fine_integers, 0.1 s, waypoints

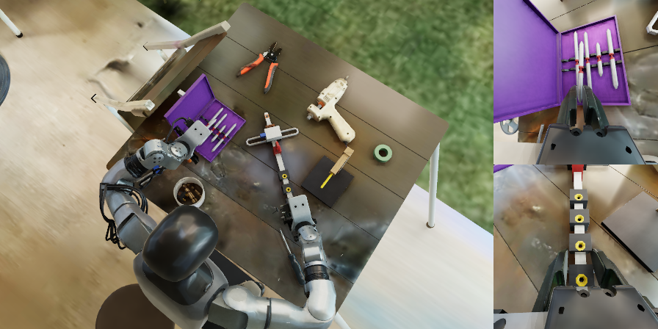R 319 -100 15, 43 56 -70, 78 -62 -2, 33. L 309 251 43, 64 15 -75, -9 -96 -27, 7. Camera 51 -151 1237, 23 19 -96, 61 -79 -1
31867,-9982,1548,-23602,-11224,-9727,3250,30877,25082,4288,-27370,2594,-9801,710

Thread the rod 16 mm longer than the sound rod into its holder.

31834,-9965,1527,-23565,-11233,-9780,3246,29652,20945,3906,-28642,3947,-10277,0
